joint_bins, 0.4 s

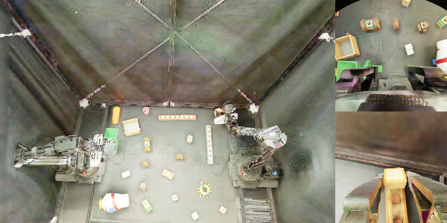R joints -68 7 59 9 -37 -4, 380 -334 59, 84 23 -50, 27 -96 1, 31. L joints 10 -55 46 -1 77 10, 29 312 214, 6 -35 -94, -100 -2 -6, 51. Camera -219 11 1244, 44 0 -90, 3 -100 2

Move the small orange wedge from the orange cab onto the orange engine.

127 130 128 127 132 127 0 128 128 128 128 128 128 255
